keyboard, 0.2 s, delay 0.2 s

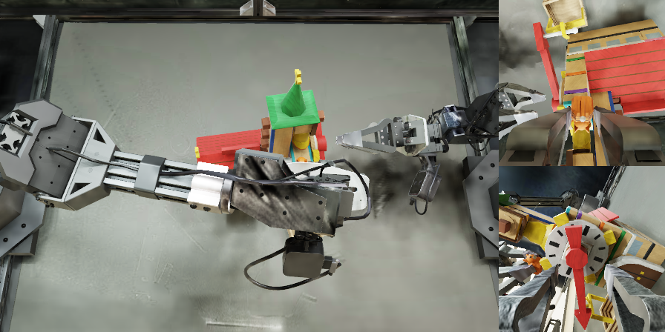R 158 716 343, -99 3 -14, -2 93 38, 44. L 75 655 266, 0 86 51, -100 -3 4, 21. Camera 839, 0 92 38, 100 0 0

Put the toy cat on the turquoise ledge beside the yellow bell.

R> a1 r1 s1 i2 j1 x1 L> d1 f2 w3 x21
